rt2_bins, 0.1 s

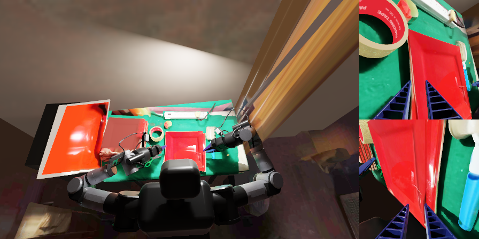R 305 -192 56, 0 77 -64, -10 -64 -76, 27. L 356 66 50, 54 -61 -58, -13 -74 66, 26. Camera -83 -23 1159, 49 -2 -87, -6 -100 -1

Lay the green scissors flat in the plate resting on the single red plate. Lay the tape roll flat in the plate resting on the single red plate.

0 129 129 129 129 127 127 191 128 127 128 136 127 118 177
